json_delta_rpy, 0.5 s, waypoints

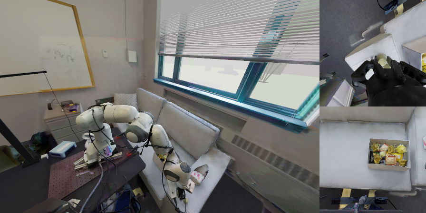R 329 -550 121, 1 -1 -100, 52 86 0, 39. Camera -73 -677 1075, 62 64 -45, 74 -67 6

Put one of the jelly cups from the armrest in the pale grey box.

{"arm": {"position": {"x": 57.9, "y": 81.3, "z": 75.8}, "rotation": {"roll": 10.1, "pitch": -5.1, "yaw": -34.5}, "grip": 0.15}}
